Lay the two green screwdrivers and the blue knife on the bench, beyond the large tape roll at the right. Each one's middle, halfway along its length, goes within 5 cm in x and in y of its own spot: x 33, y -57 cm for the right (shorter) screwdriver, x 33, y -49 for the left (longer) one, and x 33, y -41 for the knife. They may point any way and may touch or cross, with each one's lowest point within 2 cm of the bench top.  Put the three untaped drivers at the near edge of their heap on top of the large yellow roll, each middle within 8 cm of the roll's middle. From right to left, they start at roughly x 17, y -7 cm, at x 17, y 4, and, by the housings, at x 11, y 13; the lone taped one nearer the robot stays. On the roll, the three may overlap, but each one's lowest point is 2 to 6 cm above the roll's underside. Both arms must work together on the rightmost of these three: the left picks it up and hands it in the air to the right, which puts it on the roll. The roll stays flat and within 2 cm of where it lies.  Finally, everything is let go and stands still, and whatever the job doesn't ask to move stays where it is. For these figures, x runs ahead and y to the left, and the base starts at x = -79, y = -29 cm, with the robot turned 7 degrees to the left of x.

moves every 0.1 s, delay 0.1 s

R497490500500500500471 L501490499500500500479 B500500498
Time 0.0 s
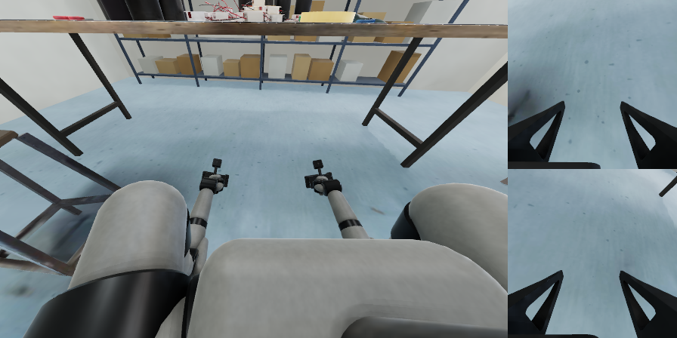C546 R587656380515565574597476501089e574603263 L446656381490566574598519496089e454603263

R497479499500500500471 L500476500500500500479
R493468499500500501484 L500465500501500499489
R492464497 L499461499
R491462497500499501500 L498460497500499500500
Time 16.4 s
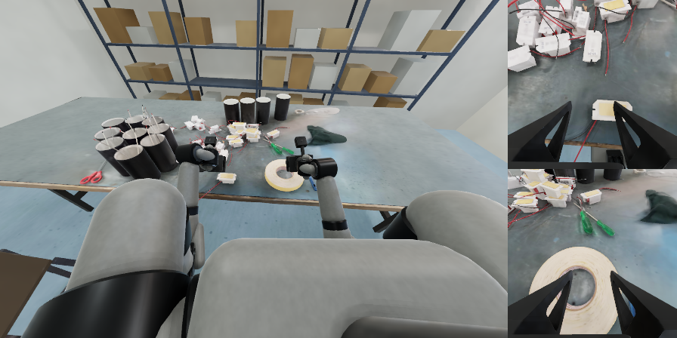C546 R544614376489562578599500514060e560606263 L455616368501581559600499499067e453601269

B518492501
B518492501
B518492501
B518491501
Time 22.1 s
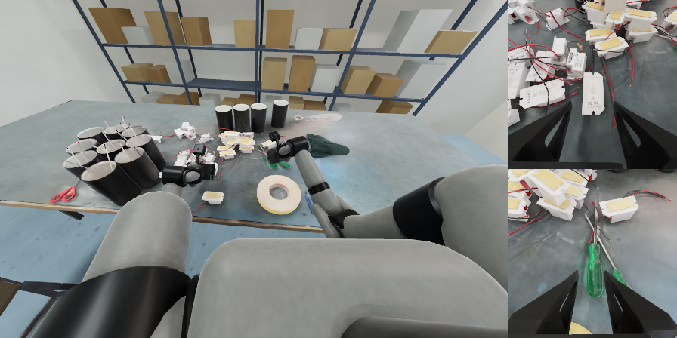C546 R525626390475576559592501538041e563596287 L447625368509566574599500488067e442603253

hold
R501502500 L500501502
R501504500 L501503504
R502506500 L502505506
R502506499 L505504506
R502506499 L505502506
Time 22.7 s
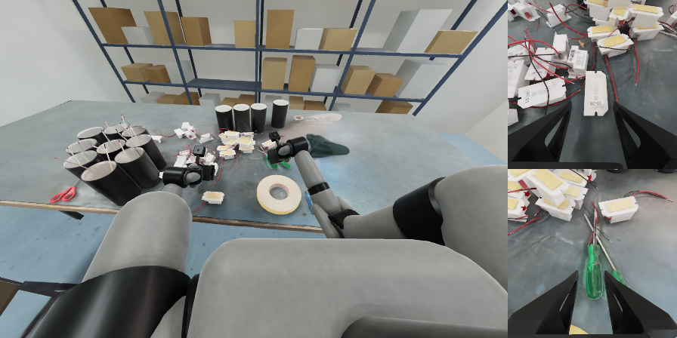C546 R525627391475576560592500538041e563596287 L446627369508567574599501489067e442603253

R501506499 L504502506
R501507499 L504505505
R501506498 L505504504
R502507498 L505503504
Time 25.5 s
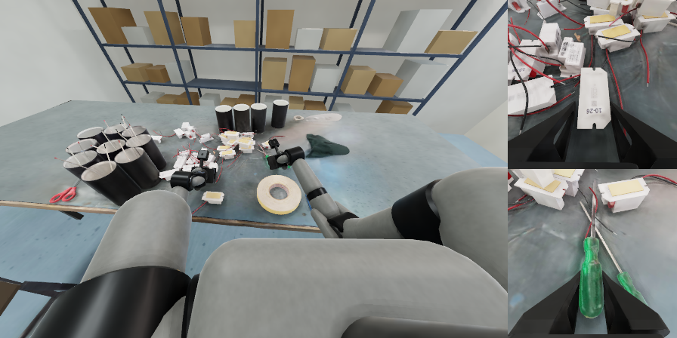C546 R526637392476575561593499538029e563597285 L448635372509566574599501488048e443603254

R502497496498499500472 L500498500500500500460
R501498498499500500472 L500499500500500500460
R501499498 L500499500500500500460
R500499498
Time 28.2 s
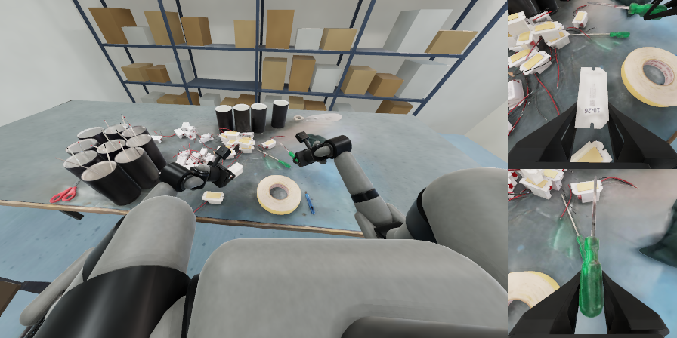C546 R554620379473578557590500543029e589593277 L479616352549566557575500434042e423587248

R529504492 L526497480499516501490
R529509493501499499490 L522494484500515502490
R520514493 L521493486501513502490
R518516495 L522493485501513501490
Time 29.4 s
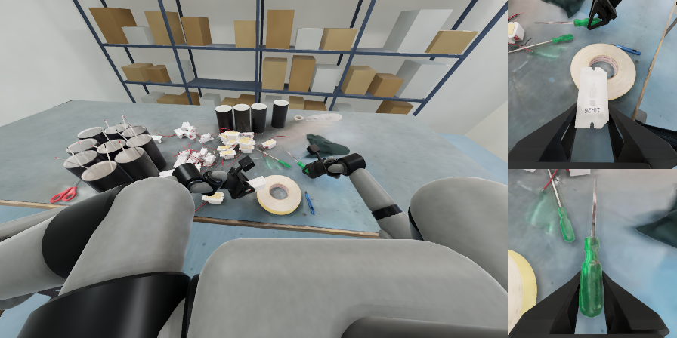C546 R567633374470576557589501546029e599593266 L501616336568566531544497410042e412561259

R502506501 L502494502502502502490
R502506501 L506497497
R502507501 L507497497501502500490e500489506
R501505501 L505495499e500488506
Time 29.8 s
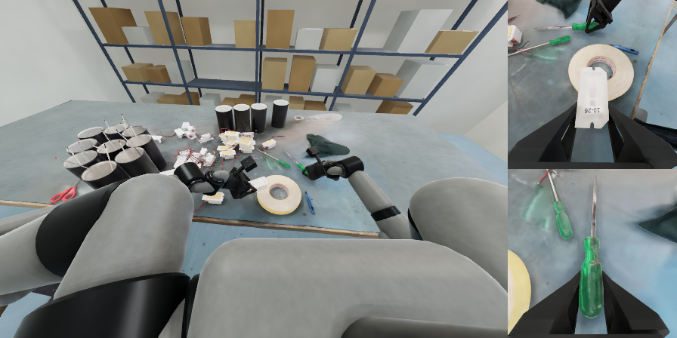C546 R568636374470576557589501546029e599593266 L503616335568567530542498409042e412560260

R501502501 L499492505
L496494507
L498496504
L498497504
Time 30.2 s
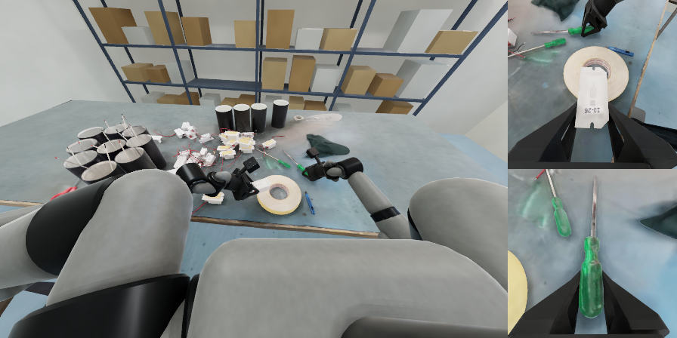C546 R568637374470577557589501545029e598593265 L504615334569566529541498409042e412558261

L498496504
L498496503
L498497502
hold
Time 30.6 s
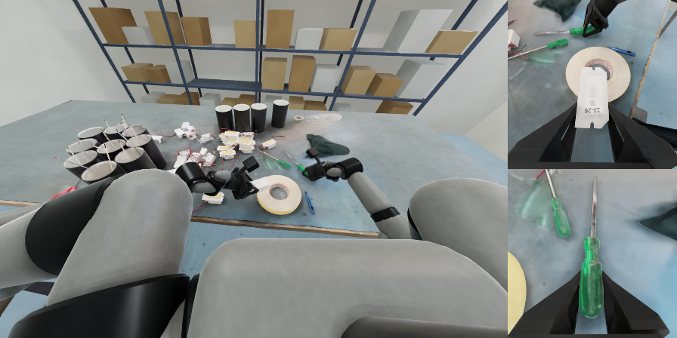C546 R568637374470576557589500545029e598593265 L504615335568566530541499409042e412558261

hold
hold
R500499500500499500540
R500499500500499500540
R501499500500500500540
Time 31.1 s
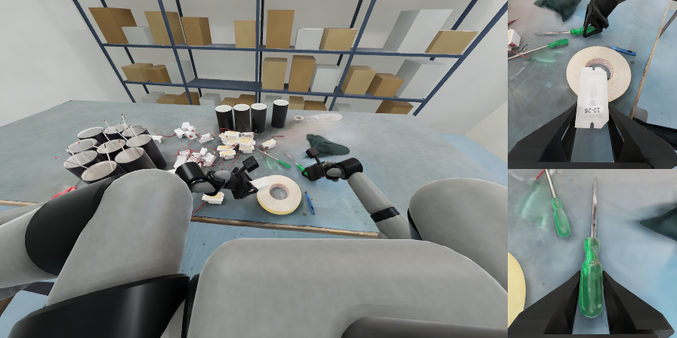C546 R568637374470576558589500546044e598593265 L504614335568566530541499409042e412557261

R501499500499500500521
R501499500499500500507
hold
hold
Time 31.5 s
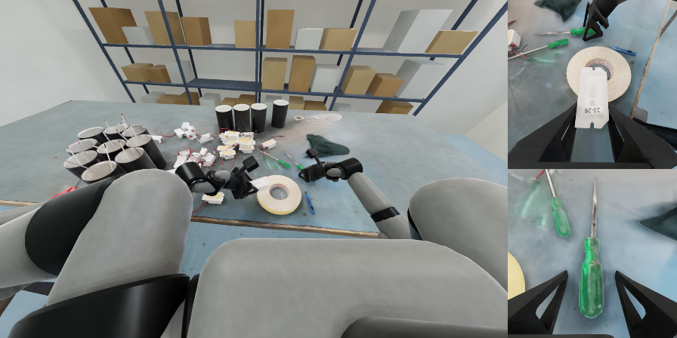C546 R568637374470576557589500546075e599593265 L504614335568566530541499409042e412557261

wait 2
R502491497
R503481496
R501466494501498500500
R499456494503496500500
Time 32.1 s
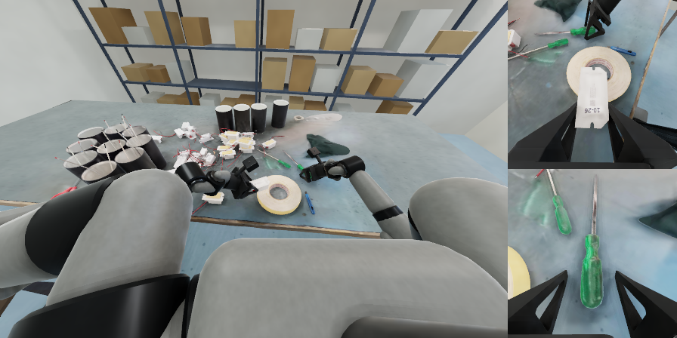C546 R569634372470578555589501546075e600592265 L504614335568566530541499409042e412557261

R494460492504489501500
R489467490504483502500
R487473490505481502500
R485475491505481502500
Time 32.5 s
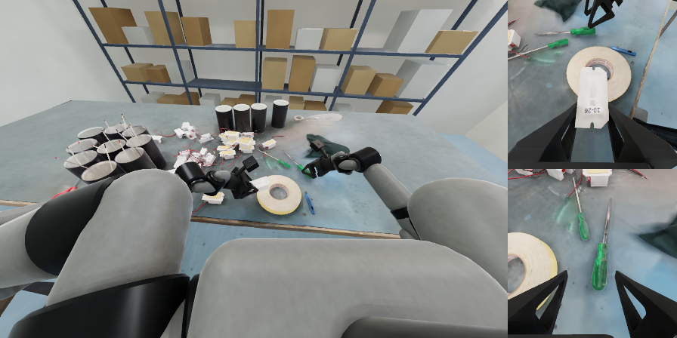C546 R566622368459575551580502561075e607586263 L504614335568566530541499409042e412557261

R482481490505481502500
R481484490505481502500
R480487490504480503500
R481490490503480503500
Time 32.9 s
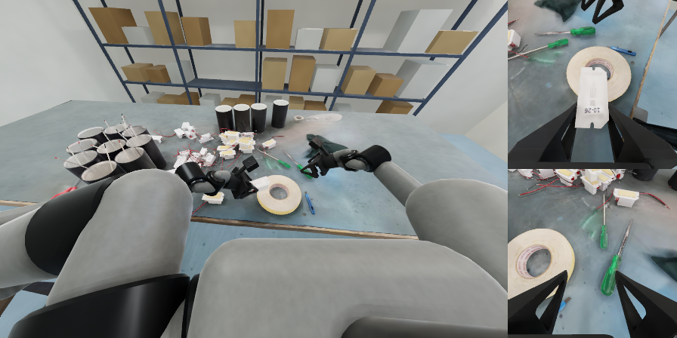C546 R559616364443571542561501580075e613578262 L504614335568566530541499409042e412557261

R480491490503480503500
R483492491503481503500
R482491491503481503500
R482492491503481503500e501490509
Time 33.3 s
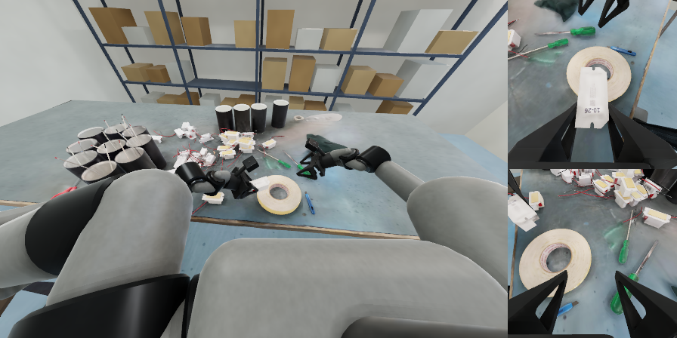C546 R551614359430566525536502593075e615574263 L504614335568566530541499409042e412557261

R481491492503481504500
R482490492502481504500
R481490493502481504500
R477490492502480505500
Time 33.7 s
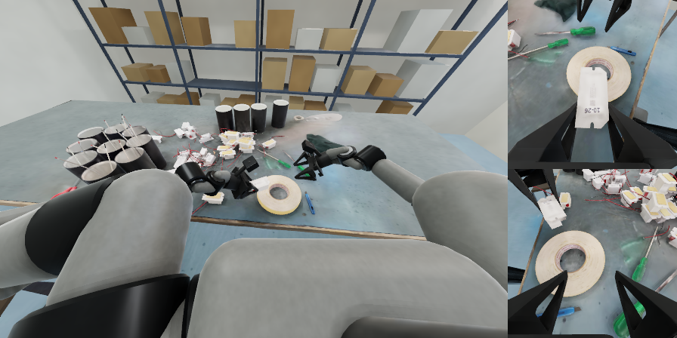C546 R545613354422563506509502600075e614572267 L504614335568566530541499409042e412557261

R476491492502480505500
R475491491502480505500
R473491490502480505500
R473492490501481505500
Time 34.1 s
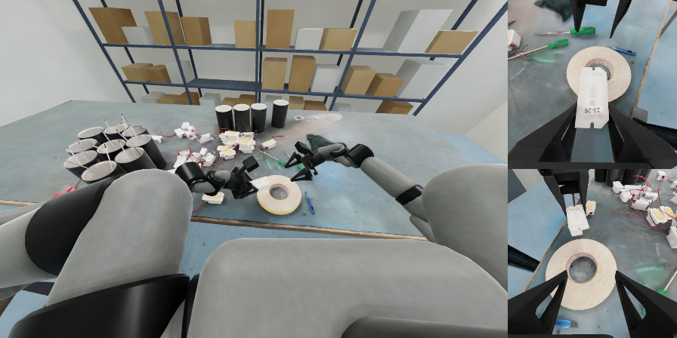C546 R536612349420558483481502598075e610575273 L504614335568566530541499409042e412557261

R470494489501483505500
R468495488501484504500e487495519
R469497489501491503500e493491514
R472495492502497502500
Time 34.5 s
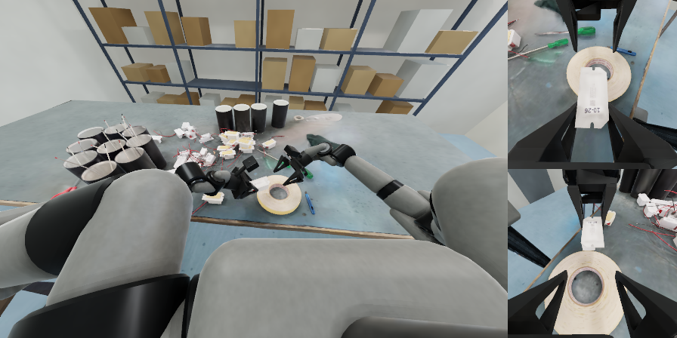C546 R526613343424554464459503591075e604576279 L504614335568566530541499409042e412557261

R474495494503500502500
R473496491
R478498492e498496504
R487496497e500493504
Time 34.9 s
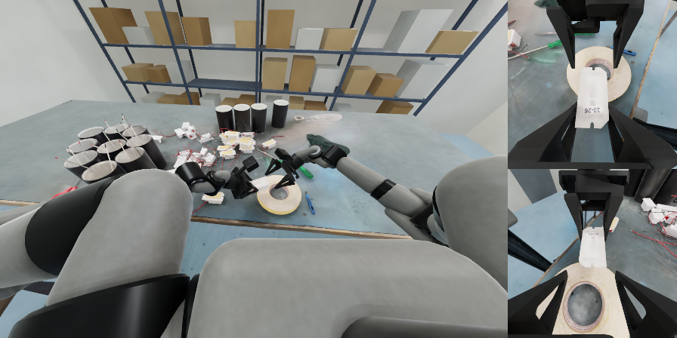C546 R517614340424554464458502591075e603576280 L504614335568566530541499409042e412557261

R490495498
R491494501
R489495499
R489496497
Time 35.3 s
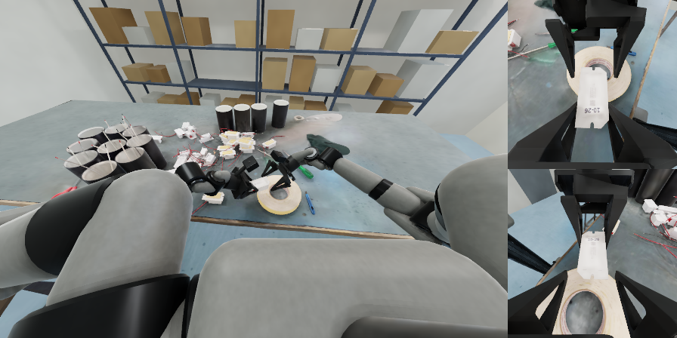C546 R514615339424554464459502591075e603575281 L504614335568566530541499409042e412557261

R488495496
R487495497
R488496497
R490495498e499496503
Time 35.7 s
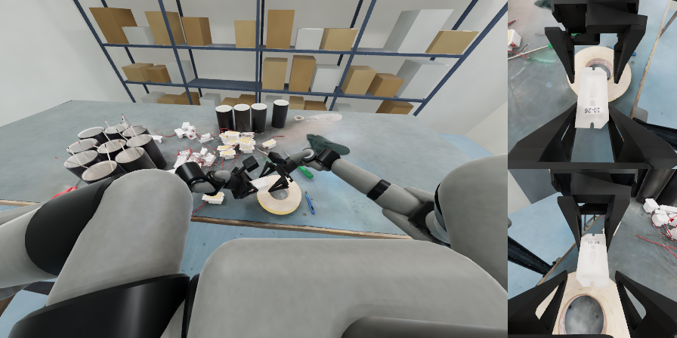C546 R512615338424554464459502591075e602575281 L504614335568566530541499409042e412557261

R493494499e500495503
R496493501
R497493503
R497494502
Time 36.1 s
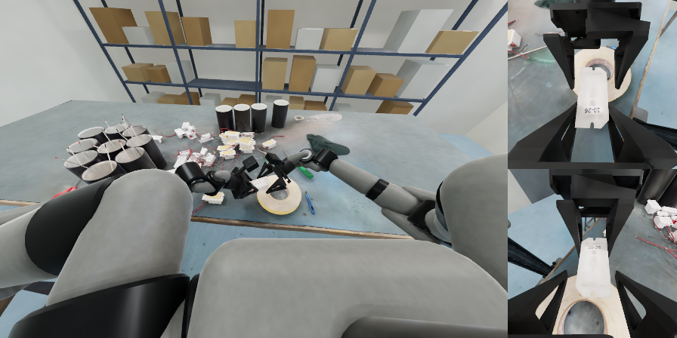C546 R510615336424554464458502591075e602575282 L504614335568566530541499409042e412557261

R497494502
R498495501
R498496501
R499497500
R499498500
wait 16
R500499500500500500460
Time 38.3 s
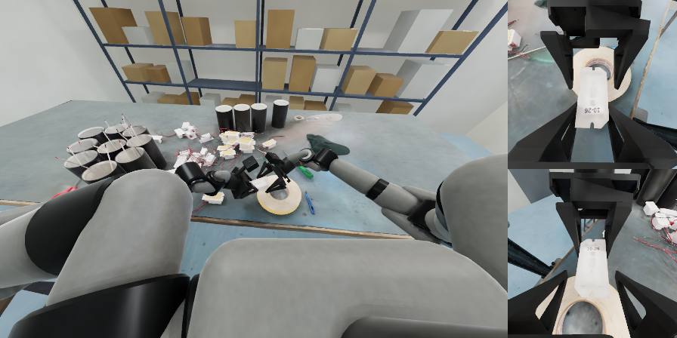C546 R509615337424554464458501591075e602575282 L504614335568566530541499409042e412557261

R500499500500500500460
R500498500500500500460
R500498500500500500460
R501499500500500499460
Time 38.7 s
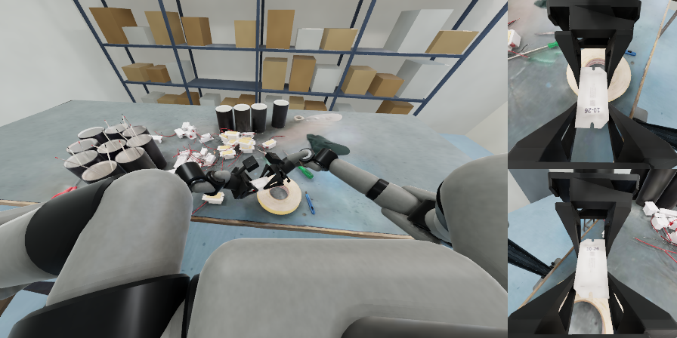C546 R509615337423554464458501591042e602575282 L504614335568566530541499409042e412557261

R501499500500500499460
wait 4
L500500499499500500519
L501500500499500500519
L501499500500501500517
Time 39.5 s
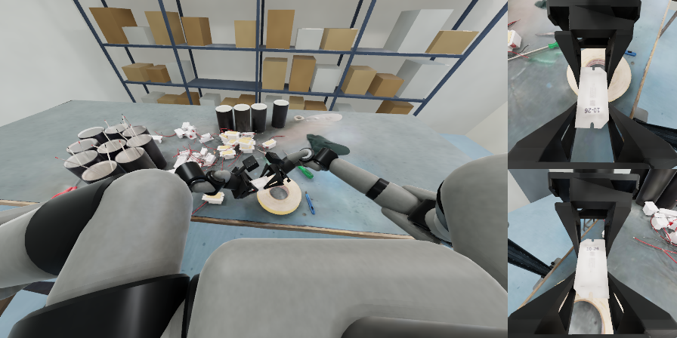C546 R509614337424554465458500591042e602575282 L504614335568566530541500409049e412557261

hold
hold
hold
hold
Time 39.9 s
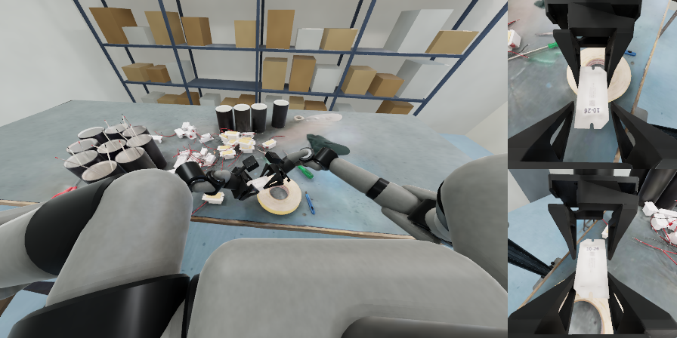C546 R509614337424554465458500591042e602574282 L504614335568566530541499409058e412556261

R504500501 L492496496
R508501504 L484494493
R512502506 L471495492498500502500
R516502508 L465497491497500504500e496444494
R512502506 L472499494498500504500e499456496
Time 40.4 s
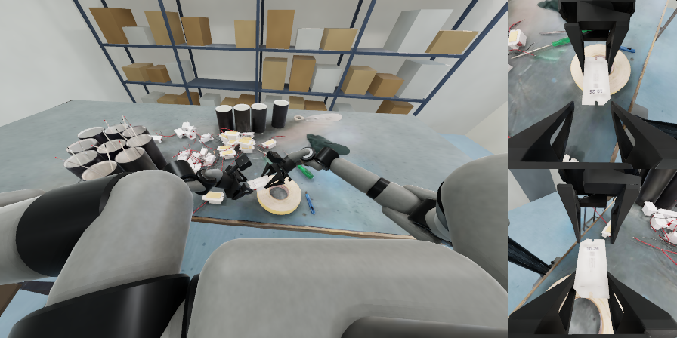C546 R511614338424554465458499591042e602574282 L496612333568567530540500408058e410546259

R511502506 L471498504497501506500
R513501506499501501490 L470497512497503508500
R515501508499503501490 L464499513496502510500
R511502505e504492500 L477498509498501506500
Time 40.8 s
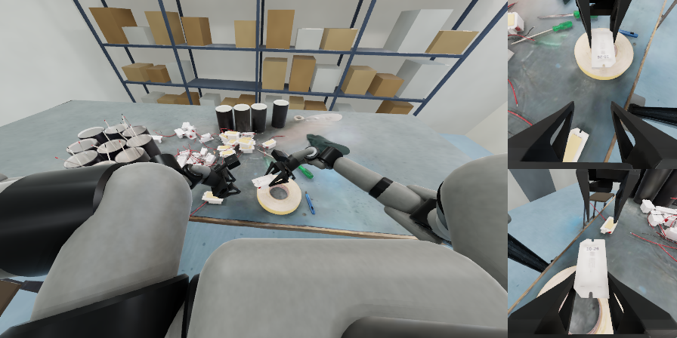C546 R515614341423554465459500591042e603574282 L485613334563574524538498407058e409535259

R511503505500504500490e506491499 L479500513498502507500
R513502506500506499490 L475504518496503510500
R514501507500507499490 L472502525497502511500
R513501506500507500490 L476501522497503510500e504510512
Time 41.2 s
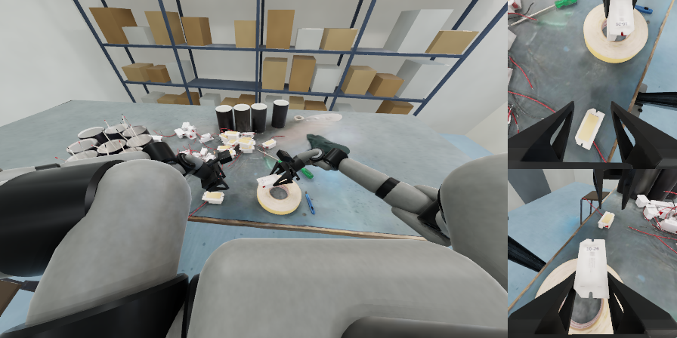C546 R520616343422554469464501593042e605572280 L473614340553583518535499406058e410536261

R513500508500509500490 L476502522497504510500e505510514
R512501506500508500490 L479500521497503510500
R512501506500508500490 L480499523498503510500
R513501507500509500490 L477501524497504511500
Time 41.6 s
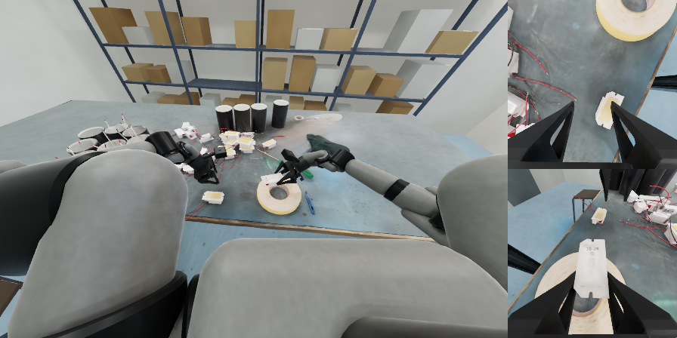C546 R524617345419554478474500596042e608570278 L463616348540591511530499405058e411541265

R512501506500508500490 L481501519498502508500
R512502506500508500490 L484501517498502508500
R513502507500510500490 L480505517496504510500
R511501506500507500490 L484503515498502507500
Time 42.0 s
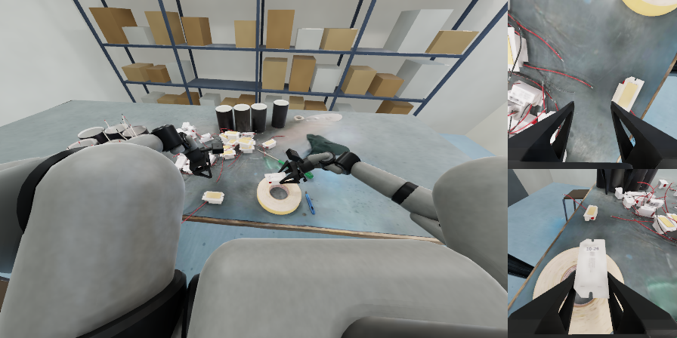C546 R528618347417554487485500599042e611569275 L453618357526596507527499404058e414546271

R512502505499507500490 L486501515499502506500
R513503507500509500490 L483504517497504509500
R516506508500509499490 L477506520497503510500
R516508507500508500490 L482504520498503508500
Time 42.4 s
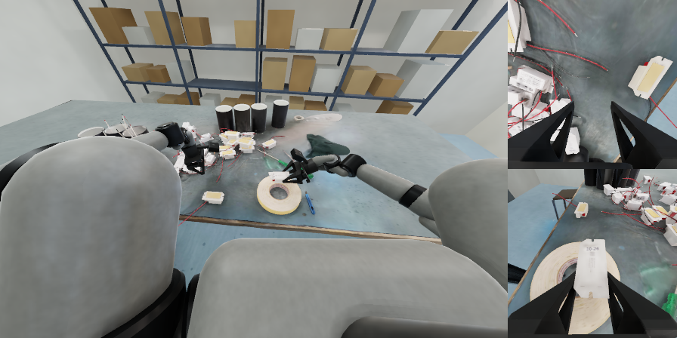C546 R533619350416554496496500600042e613568273 L443620363514599503524499403058e418548277

R514509507500505500490 L484504519499503506500
R514511506 L483506517498503506500
R511511506 L485507515498503505500
R508510505 L489506513499502504500
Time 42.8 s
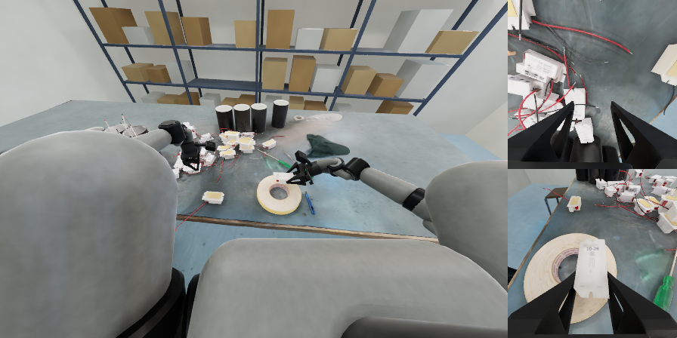C546 R538623352416555501502501600042e613569271 L434622371503600500521499402058e422551283

R503508503 L493504511500502503500
R503504502 L497501507
R502503502 L497500506e505495507
R502503502 L495500507e506494507
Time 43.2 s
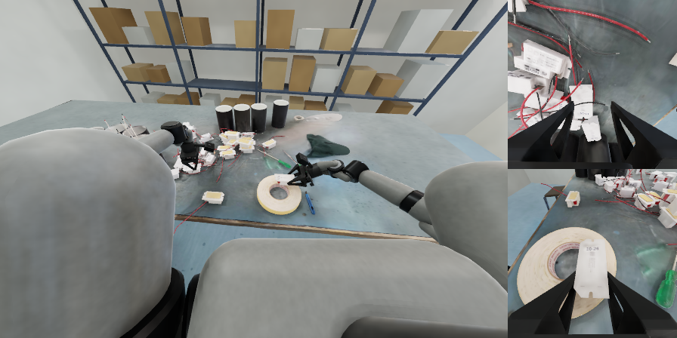C546 R539626353416555501502501600042e612571271 L430624374499600499520499402058e425552286

R502505502 L495501507
R502504502 L500503505
R502503502 L500503505
R502503502 L497501506
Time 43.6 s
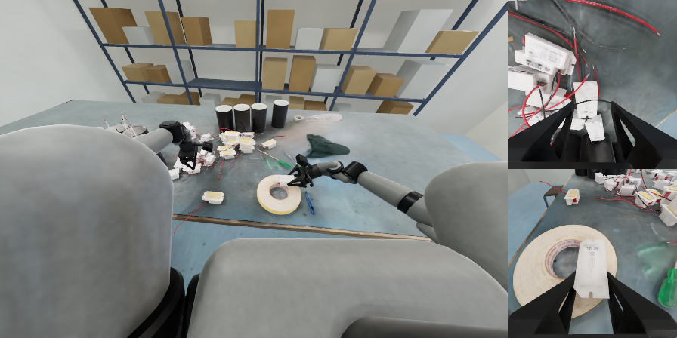C546 R540628353416555501502501600042e611572272 L428625376500600499519499402058e426551288

R502504502 L495501506
R501502501 L498500504
L501499503
L502498502
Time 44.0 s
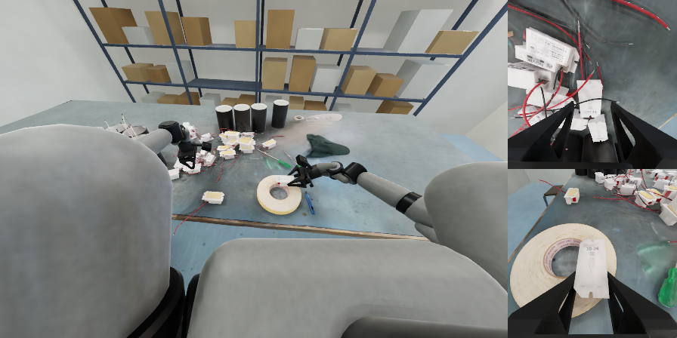C546 R540629353416554501502500600042e611572272 L426626377500600499520499402058e428552289

L501498502
L501498502
L501498502
hold
hold
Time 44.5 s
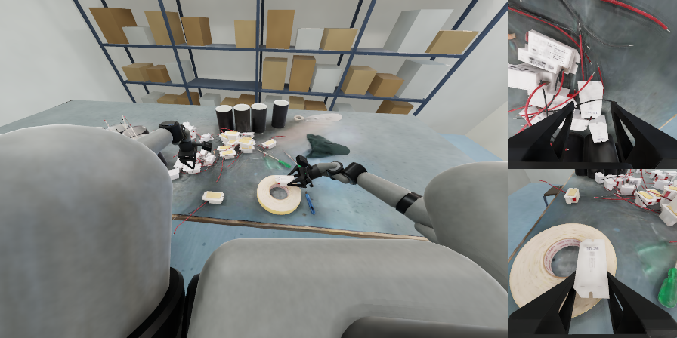C546 R540629353416554501501500600042e611572272 L427626378500600499519499402058e428552289

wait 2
R501500500499501500519
R501500500500501500519
R501500500500500500517
R500498500
R500496501
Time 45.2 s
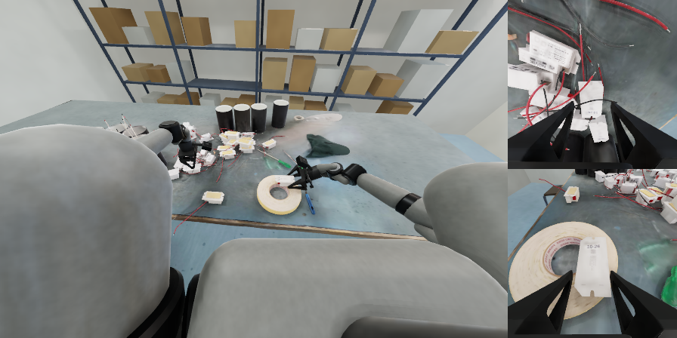C546 R540630353416554501502501600059e611573271 L427626378500600499519499402058e428552289

R499496501
R499496501
R502489501
R505481501
R507474507500503497500
R510473513500506493500
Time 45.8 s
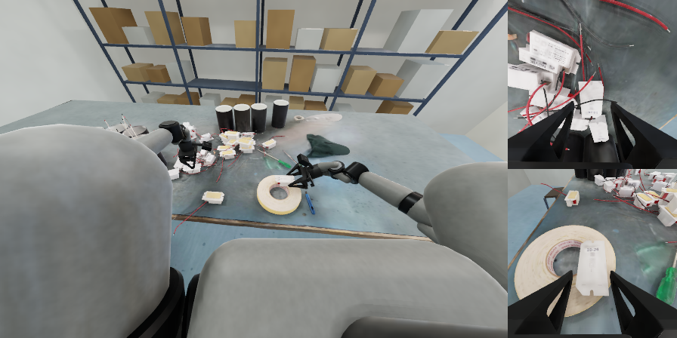C546 R541626353416554502503501600059e612571272 L427626378500600499519499402058e428552289

R506479518500510490500
R504487520499512488500
R501493518498513487500
R498497515497513487500
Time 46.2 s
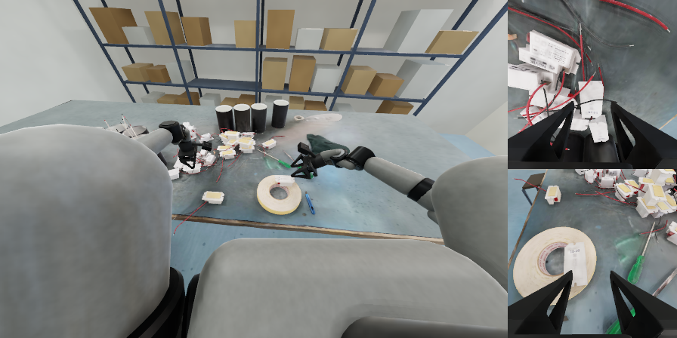C546 R545620362426566513519501598059e614564274 L427626378500600499519499402058e428552289

R495498515497512488500
R494498516497511488500
R494499516496512488500
R494499516496512489500
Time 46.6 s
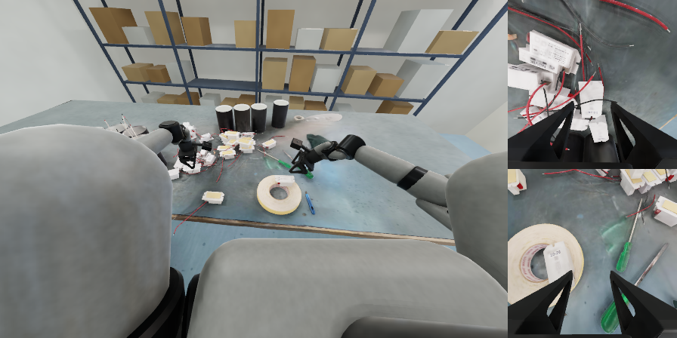C546 R545620368443580522537501593059e610562280 L427626378500600499519499402058e428552289

R497502517495513489500
R497503516494513489500
R495503517493512489500
R493503518493512490500
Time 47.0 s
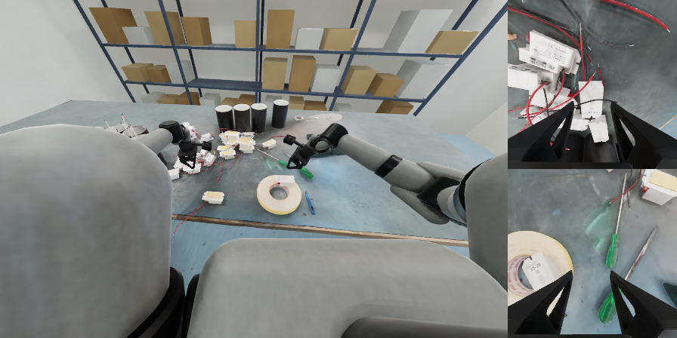C546 R546622375462589524555502583059e601563289 L427626378500600499519499402058e428552289

R493504519494511491500
R493505517495508493500
R494505513495506494500
R496504510497503497500
